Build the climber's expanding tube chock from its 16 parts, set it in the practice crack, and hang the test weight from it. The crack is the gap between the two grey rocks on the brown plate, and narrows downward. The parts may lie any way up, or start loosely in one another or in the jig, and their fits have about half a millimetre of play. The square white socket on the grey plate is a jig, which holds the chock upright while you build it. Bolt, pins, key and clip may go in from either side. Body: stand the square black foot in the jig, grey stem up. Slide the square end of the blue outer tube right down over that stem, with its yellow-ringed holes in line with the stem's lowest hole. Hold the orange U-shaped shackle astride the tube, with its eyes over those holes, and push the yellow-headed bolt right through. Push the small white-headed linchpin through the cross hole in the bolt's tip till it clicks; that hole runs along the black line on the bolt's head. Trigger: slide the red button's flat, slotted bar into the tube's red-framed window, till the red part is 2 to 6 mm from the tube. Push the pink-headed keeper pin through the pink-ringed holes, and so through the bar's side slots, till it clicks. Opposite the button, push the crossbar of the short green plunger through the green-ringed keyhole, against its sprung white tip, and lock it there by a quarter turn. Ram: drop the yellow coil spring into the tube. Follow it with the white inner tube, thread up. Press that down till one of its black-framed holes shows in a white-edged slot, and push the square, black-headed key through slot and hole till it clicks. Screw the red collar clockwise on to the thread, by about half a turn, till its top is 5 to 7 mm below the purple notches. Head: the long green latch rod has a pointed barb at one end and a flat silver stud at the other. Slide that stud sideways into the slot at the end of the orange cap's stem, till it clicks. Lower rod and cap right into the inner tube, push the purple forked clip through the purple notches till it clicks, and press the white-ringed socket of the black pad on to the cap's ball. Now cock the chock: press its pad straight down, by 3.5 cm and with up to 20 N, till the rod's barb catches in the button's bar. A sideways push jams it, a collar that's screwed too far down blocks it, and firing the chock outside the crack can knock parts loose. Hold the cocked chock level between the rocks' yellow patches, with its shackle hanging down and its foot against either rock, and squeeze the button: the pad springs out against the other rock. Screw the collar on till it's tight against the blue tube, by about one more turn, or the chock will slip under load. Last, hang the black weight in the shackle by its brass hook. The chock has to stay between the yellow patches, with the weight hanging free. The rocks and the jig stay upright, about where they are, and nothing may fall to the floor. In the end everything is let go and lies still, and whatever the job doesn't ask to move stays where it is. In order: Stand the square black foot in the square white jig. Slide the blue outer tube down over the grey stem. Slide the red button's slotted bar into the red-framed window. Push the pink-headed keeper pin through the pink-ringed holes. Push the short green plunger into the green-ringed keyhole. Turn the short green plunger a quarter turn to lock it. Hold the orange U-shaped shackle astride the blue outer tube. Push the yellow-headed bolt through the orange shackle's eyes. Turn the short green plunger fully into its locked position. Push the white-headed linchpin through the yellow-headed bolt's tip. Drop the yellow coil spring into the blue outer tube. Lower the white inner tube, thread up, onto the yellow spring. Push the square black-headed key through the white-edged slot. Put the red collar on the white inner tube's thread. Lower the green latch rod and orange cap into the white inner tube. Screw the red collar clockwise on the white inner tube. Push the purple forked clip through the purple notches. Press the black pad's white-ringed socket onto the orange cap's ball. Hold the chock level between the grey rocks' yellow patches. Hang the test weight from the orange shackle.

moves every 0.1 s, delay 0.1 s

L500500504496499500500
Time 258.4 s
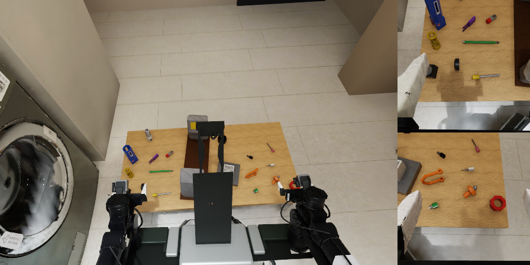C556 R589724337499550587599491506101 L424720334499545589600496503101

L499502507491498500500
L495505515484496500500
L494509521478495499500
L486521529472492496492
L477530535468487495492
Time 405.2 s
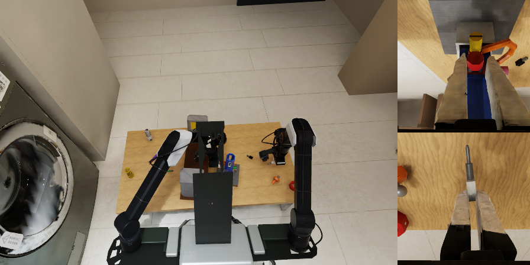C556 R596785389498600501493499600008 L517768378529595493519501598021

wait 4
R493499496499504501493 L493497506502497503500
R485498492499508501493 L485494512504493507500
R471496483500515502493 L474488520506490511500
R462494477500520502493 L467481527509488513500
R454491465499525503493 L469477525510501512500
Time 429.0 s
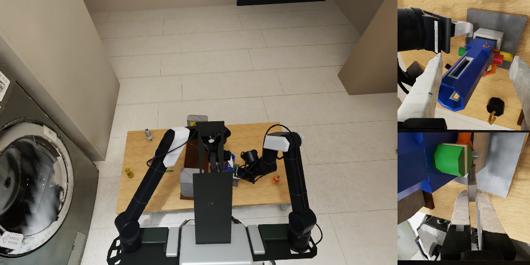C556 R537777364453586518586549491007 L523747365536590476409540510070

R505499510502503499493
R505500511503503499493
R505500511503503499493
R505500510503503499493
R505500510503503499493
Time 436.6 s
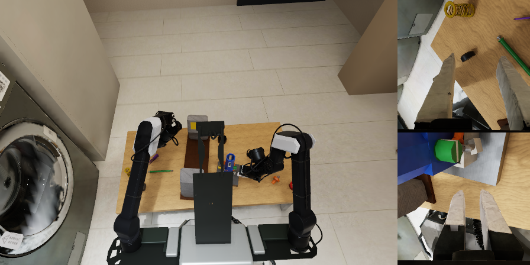C556 R543770364454586521586549488015 L425750390434575489554557563044

L473490495521475514500
L472491495522475514500
L473494495523477514500
L474497495523477515500
L478517493521479514500
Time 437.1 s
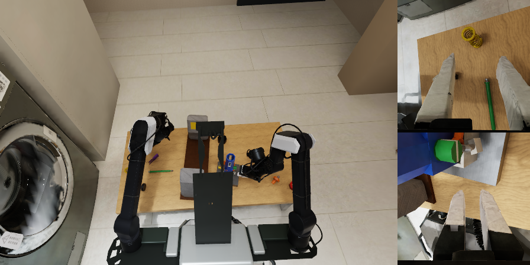C556 R543770364454586521586549488015 L412745388423561484503529596044

L479535491519482513500
L484553485511488509500
L489559483505492506500
L491551483503495505500
L491543484501497503500
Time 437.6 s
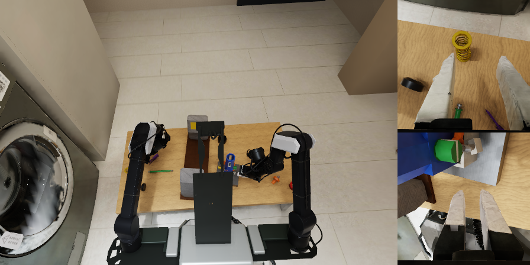C556 R543770364454586521586549488015 L405765383418553479476500597044

L489527487
L487515492
L491506496
L496501498
hold
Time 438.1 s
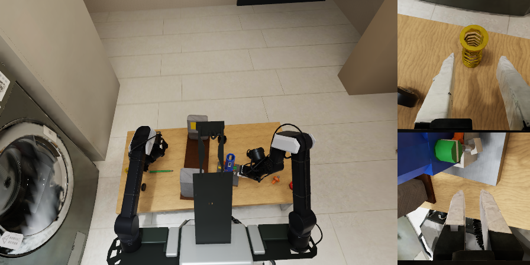C556 R543770364454586521586549488015 L400775379417551477473500596044

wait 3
L494504498499501501500
L488508495498502502500
L483510492
L482510492
L485508494
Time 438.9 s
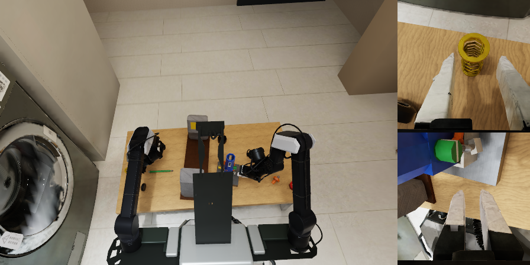C556 R543770364454586521586549488015 L396778378416550479476500597044

L489506495
L495503498
L498501499
L499501500500500501460
L499500500500500501460
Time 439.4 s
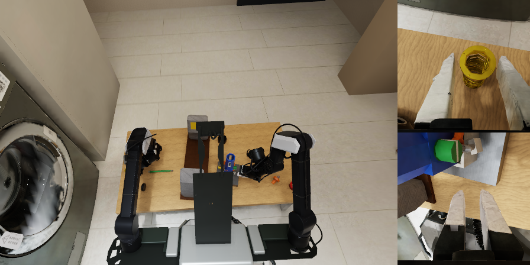C556 R543770364454586521586549488015 L392780376416549478475500597037

L500500499500500500471
L500500500500500500471
L500501500500500500471
L500490500
L500480500
L500476501
L500477501
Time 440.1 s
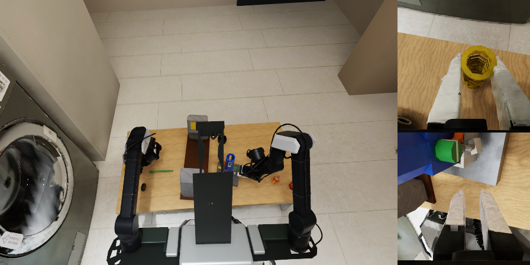C556 R543770364454586521586549488015 L392776376416549478476501597030

L500487499
L501495499
hold
hold
hold
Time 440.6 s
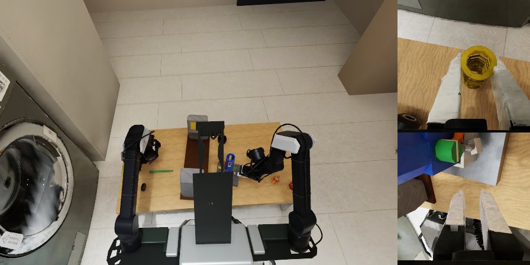C556 R543770364454586521586549488015 L392771377416549479475500597030

hold
R505494504502500499500 L508499504498503497490
R510488508504499497500 L515497509497506494490
R520476515509499494500 L530493518495512489490
R529467520512500491500 L541488526494517486490
R539456520514501488500 L554482531494523482490
R544450518515500486500 L561478531493526480490
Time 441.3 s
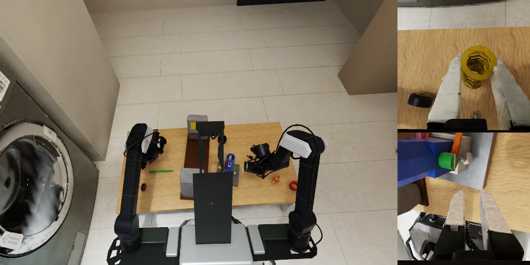C556 R551761368462588529591541497015 L404769382421560488496515599030

R547446512515500485500 L565473528494528480490
R548445506515501484500 L566470525495529481490
R544449499513501485500 L565467519496530482490
R540453494512501486500 L564464516496531482490
R533463491509501488500 L563461512497531483490
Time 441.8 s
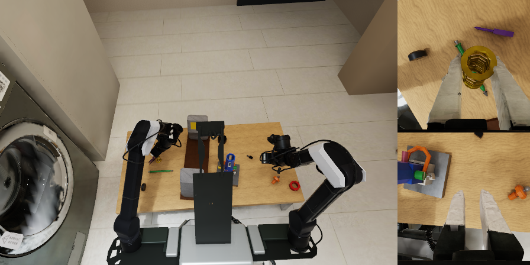C556 R573737372485586549599514506015 L434757394446583512551521583030

R527469490507502490500 L562460509499531484490
R519479492505502493500 L561463504500532484490
R513486493503501495500 L559466501501533485490
R508493496501500497500 L559475500503533485490
R504497499 L560483499504532486490
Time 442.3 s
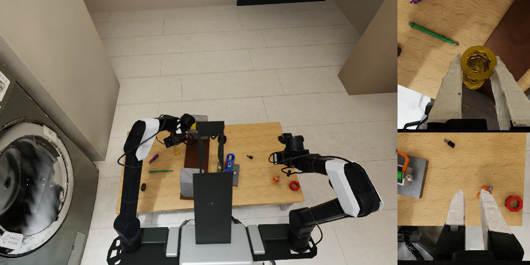C556 R582725368496582557600500506015 L464741397483594530592504538030

R502499500 L559491495505532487490
L560495494506533488490
L558495490508533489490
L558492489510532488490
L555490485511532489490
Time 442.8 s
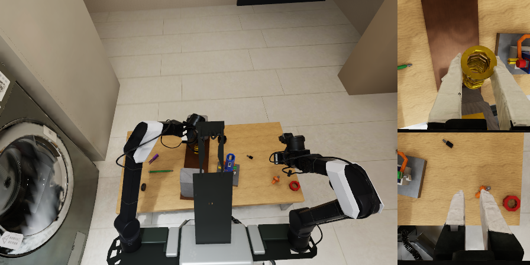C556 R583725368497582557600500506015 L493736395524589539596483479030

L554487484513531489490
L552483481515530489490
L550481479516529489490
L544480477517527489490
L540479477518524490490
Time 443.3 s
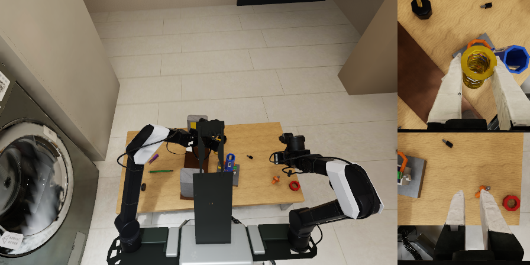C556 R583725368497582557600500506015 L519728388561570537566482427030

L531482478515520492490
L526482481513516492490
L519490485511512494490
L516495485510511495490
L509506489505507497490
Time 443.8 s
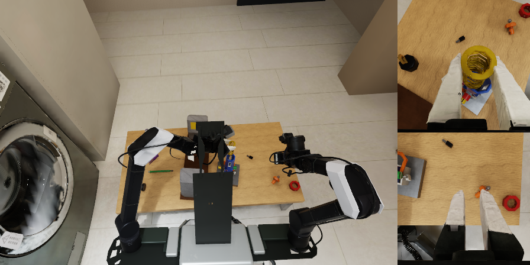C556 R583725368497582557600500506015 L532720380579553532539497408030

L504512493
L501509497
L500503499
hold
L500498502
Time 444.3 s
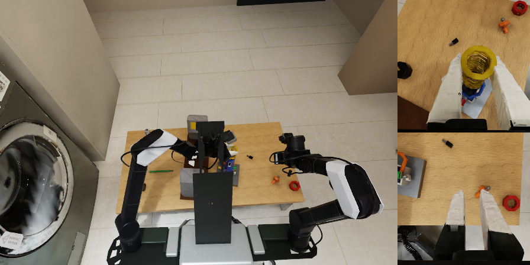C556 R583725368497582557600500506015 L535724376581551529534499406030

L500498502
L500498502
L500498501
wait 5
R496502502498502504500
R492504503497503507500
R485507506493505513500
R479511506490507517500
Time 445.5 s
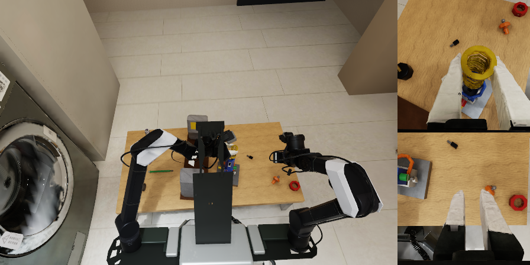C556 R581725368492583555600508502015 L535723376581551529534499406030

R476513508486510520505
R471514508483511523505
R471513509481512523514
R472513508480512523512
R474512507479513521517
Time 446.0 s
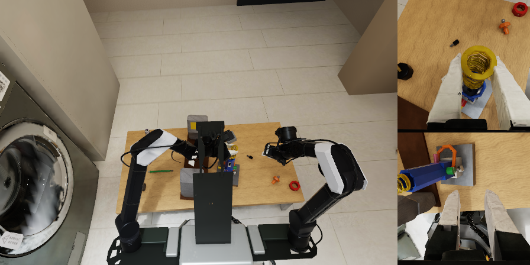C556 R567730371466587535587543476027 L535723376581551529534499406030

R476511506478514520512
R476510505477513519517
R477509505476513518512
R478508505475513517517
R480508505475513516512
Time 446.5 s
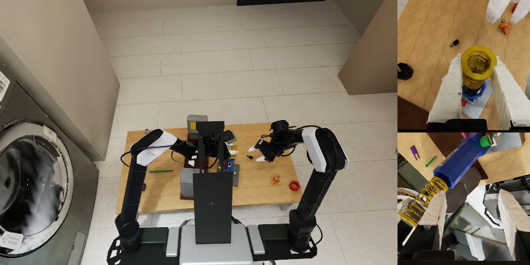C556 R554734373441580512557552437054 L535723376581551529534499406030

R483507505477511514512
R485506505479510512507
R489505505483508510500
R491504503486506508500
R494504502489505505500
